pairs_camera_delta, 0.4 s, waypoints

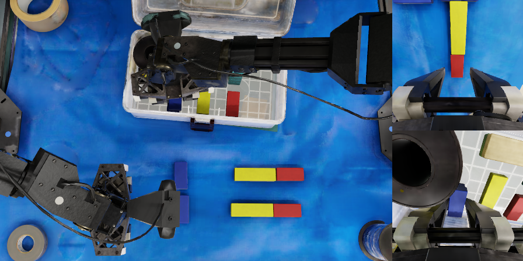R -44 -71 784, 1 21 98, 99 -12 2, 27. L -145 149 719, -1 20 98, 1 98 -20, 39. Camera 787, 0 -21 -98

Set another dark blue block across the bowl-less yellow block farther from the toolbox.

R: position x=+5 y=-15 z=-94 rotation rx=+0.1 ry=-1.1 rz=+0.2 grip=-13 | L: position x=+4 y=+2 z=-9 rotation rx=-0.7 ry=+1.2 rz=-0.3 grip=+1
